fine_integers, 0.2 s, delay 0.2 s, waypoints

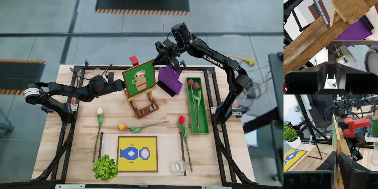R 186 -47 337, -49 86 -17, 87 45 -22, 4. L 154 79 198, 36 -93 -7, 42 23 -88, 10. Camera -311 7 1040, 42 1 -91, 1 -100 0
18551,-4702,33712,-10582,-14322,-6047,379,15365,7878,19790,1249,19574,-16564,1000

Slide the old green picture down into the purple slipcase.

16854,-5469,36435,-10519,-14306,-6046,0,15364,7879,19806,1291,19495,-16589,0
